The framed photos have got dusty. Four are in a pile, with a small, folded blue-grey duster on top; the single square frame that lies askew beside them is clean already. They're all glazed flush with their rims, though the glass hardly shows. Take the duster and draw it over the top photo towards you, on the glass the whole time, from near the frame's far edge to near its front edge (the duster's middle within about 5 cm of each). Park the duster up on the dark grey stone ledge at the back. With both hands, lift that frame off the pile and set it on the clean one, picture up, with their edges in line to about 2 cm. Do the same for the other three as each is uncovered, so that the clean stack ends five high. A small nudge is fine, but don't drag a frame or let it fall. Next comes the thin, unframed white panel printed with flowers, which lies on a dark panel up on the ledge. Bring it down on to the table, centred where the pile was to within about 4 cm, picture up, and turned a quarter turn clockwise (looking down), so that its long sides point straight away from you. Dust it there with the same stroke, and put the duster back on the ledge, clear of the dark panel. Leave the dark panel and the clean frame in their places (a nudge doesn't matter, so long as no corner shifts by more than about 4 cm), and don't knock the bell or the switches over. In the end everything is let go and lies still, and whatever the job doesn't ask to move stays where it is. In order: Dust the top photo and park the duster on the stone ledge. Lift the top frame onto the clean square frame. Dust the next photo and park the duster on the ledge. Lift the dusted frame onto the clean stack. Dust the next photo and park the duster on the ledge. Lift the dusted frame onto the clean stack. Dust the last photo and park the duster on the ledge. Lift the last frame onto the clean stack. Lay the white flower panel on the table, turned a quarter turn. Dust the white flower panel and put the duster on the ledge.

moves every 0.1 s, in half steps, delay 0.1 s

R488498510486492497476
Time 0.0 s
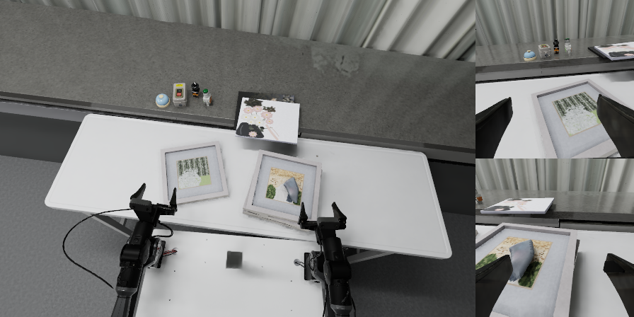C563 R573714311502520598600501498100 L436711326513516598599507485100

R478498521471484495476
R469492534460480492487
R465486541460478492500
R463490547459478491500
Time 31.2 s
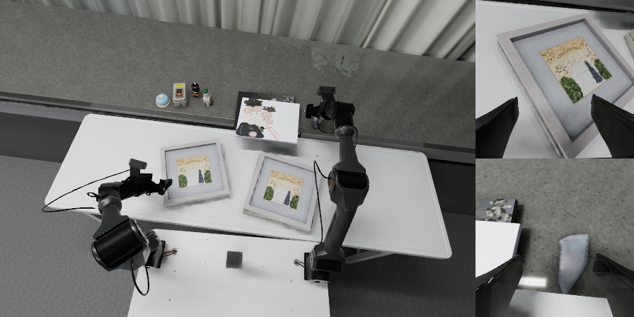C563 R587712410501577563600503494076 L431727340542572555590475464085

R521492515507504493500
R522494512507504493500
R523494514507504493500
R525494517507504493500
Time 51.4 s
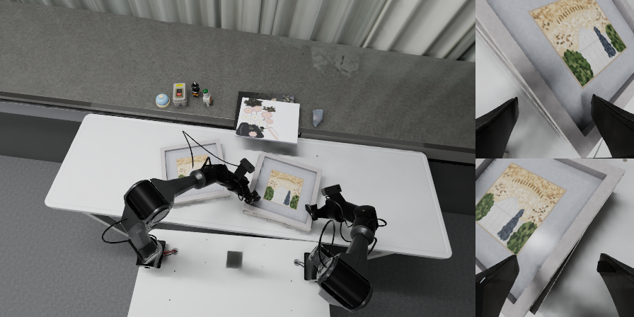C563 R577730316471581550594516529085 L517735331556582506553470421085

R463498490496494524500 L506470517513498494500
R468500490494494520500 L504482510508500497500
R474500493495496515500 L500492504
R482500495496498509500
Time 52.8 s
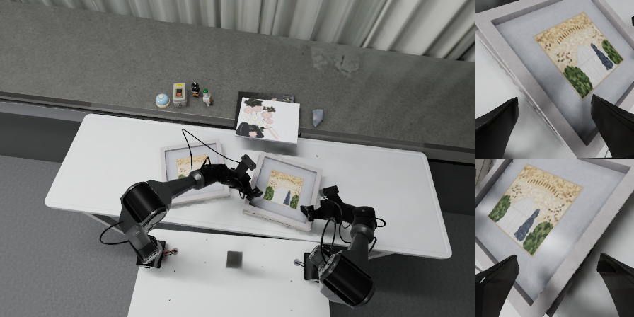C563 R572731315461579548591527530085 L520731334560579515552476418085

R492528503 L508552486495500503500
R492526503 L506546487495500503500
R493520500501498497500 L503536486494502502500
R494516499 L502530485494502502500
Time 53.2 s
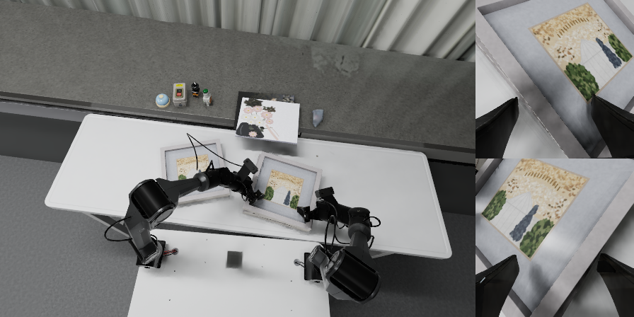C563 R570736315461579548591528530085 L522737334560579515552476418085

R487508494499494503500 L505522478494504502500
R477504491500492507500 L507518470492508503500
R463498486499488513500 L514512455491514501500
R449492480497484518500 L522506446490518499500
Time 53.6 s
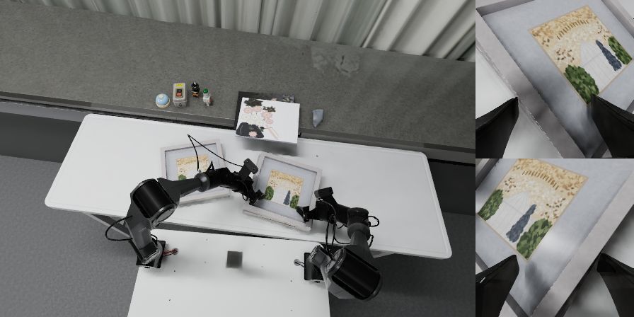C563 R570737316461579548592527530086 L522737334561578515552475418085

R449486483498484520500 L526490448492516498500
R448480485500484519500 L528476454495516496500
R449466487505484518500 L528458459500514496500
R452450488506484517500 L528440461503514493500
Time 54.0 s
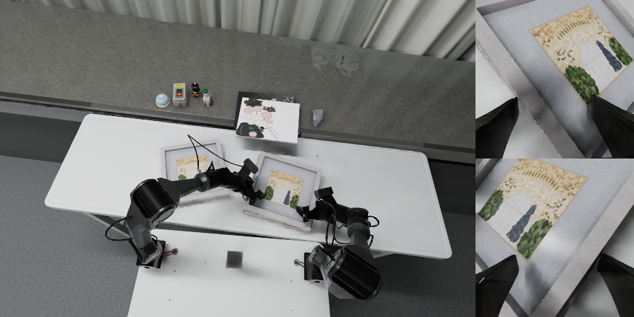C563 R569736316461578548592528529086 L522737334560578516553475419085

R456442490509484514500 L529430463506514491500
R461440491510484512500 L531424464508516490500
R463456490507484512500 L533440463506516491500
R462468489505484511500 L535454461503518493500
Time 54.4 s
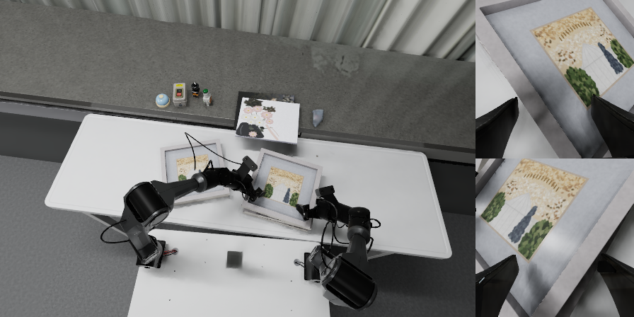C563 R568731316460576551591528530086 L522732335561577519555477420085

R462478489503484512500 L534466460503518493500
R463480490503484512500 L535470459501518494500
R463478490505484511500 L534470460503518493500
R463478490505484511500 L535470459503518493500
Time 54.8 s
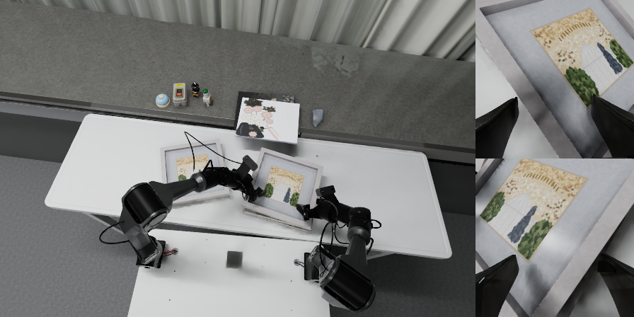C563 R568730316460576551591528530086 L522730334561577519555477420086

R463478490505484511500 L534470460503518493500
R463480490503484512500 L534470460501518494500
R463480490503484512500 L534470460501518494500
R439478489502482511500 L506474454501514494500
R417478488504480510500 L477480448500512496500
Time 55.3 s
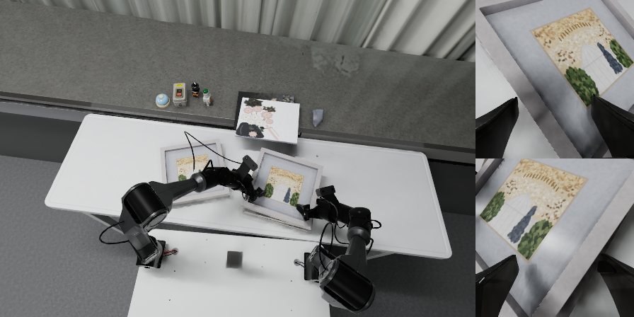C563 R568730316460576551591528530086 L522730334561577519555477420086

R403478488501480509500 L457484447499512498500
R398480489501482509500 L448488448498510497500
R398480491502484506500 L446490449498510497500
R402480495503486505500 L445490450498510497500
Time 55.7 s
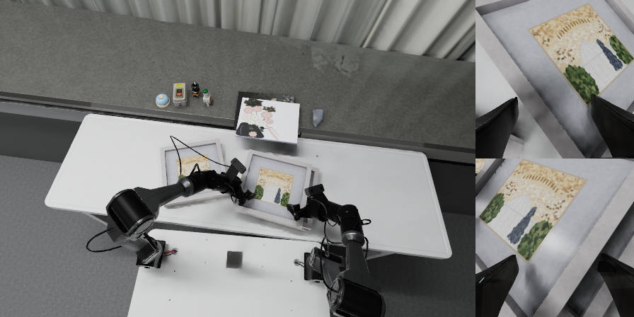C563 R558729316459577549590526535086 L509730331559578520558476422086

R405476503507486503500 L445492454498508497500
R407472514511486502500 L444492457495508496500
R409468524514488500500 L444494460495506496500
R410462538519488500500 L445494461492506495500
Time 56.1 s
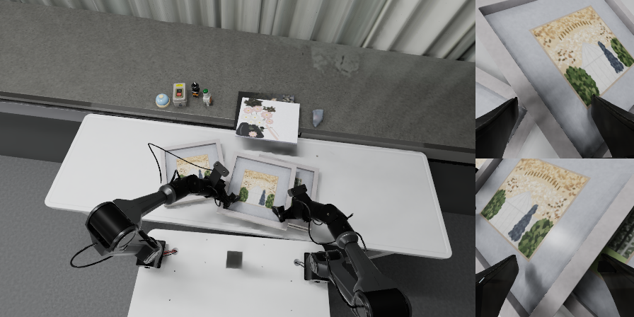C563 R543730315455578544587527540086 L495730329558578525562478425086

R410454552524488501500 L445498461490504495500
R411446565530488502500 L445500461487504494500
R409440574534486505500 L446504463484502493500
R407436578535484506500 L447506465484502493500
